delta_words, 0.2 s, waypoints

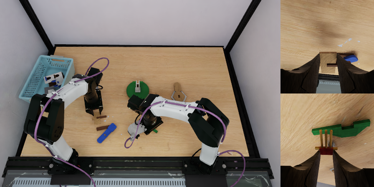R 86 916 351, 6 100 -2, -60 5 80, 23. L -215 903 408, -2 100 6, 98 0 22, 31. Camera 963, 1 87 50, 100 -1 0

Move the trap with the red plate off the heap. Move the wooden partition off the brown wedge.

R left 7 up 15 near 1 tipaway 1 cw 1 tipleft 2 close 23 L left 1 down 2 near 1 tipaway 0 close 31
